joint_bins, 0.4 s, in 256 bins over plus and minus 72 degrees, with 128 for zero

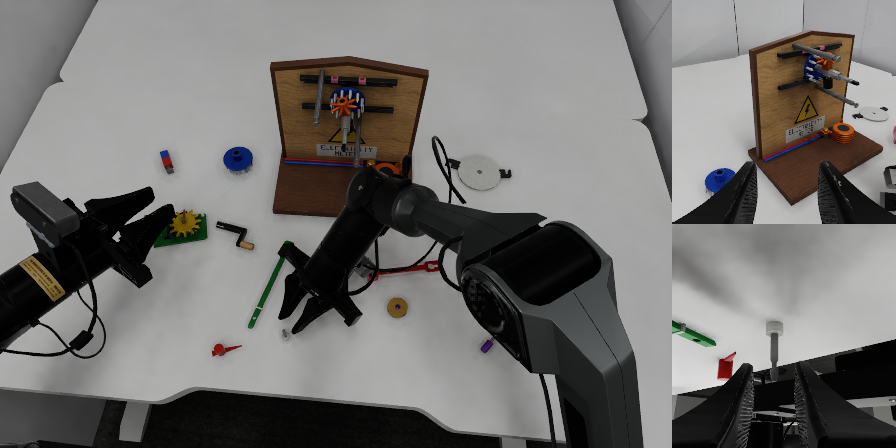R joints 35 133 -88 45 70 52, 234 39 46, -53 47 -71, -66 -75 0, 20. L joints 8 71 -13 51 -56 -27, 296 204 219, 82 -54 -17, -55 -84 0, 31. Camera 16 -43 702, 50 5 -87, 10 -99 0

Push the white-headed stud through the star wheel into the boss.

128 128 129 128 127 128 54 128 128 128 128 128 128 81
